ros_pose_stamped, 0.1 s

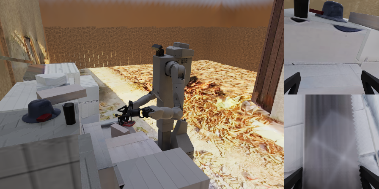R 494 -291 30, 49 -10 -87, -18 -98 1, 80. L 689 524 571, 97 -23 -1, -22 -96 19, 89. Base. Camera 991 1770 1193, -34 -87 -34, -93 36 0
right_pose: {position: {x: 0.4943, y: -0.2910, z: 0.0301}, orientation: {x: 0.962, y: -0.087, z: 0.256, w: 0.030}}
right_gripper: {position: 0.0803}
left_pose: {position: {x: 0.6892, y: 0.5240, z: 0.5714}, orientation: {x: 0.709, y: -0.013, z: 0.689, w: 0.149}}
left_gripper: {position: 0.0890}
base: {forward: 0.0000, left: 0.0000, turn_left: 0.000}

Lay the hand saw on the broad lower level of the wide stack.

right_pose: {position: {x: 0.4881, y: -0.2872, z: 0.0348}, orientation: {x: 0.964, y: -0.087, z: 0.249, w: 0.022}}
right_gripper: {position: 0.0399}
left_pose: {position: {x: 0.6892, y: 0.5240, z: 0.5714}, orientation: {x: 0.709, y: -0.013, z: 0.689, w: 0.150}}
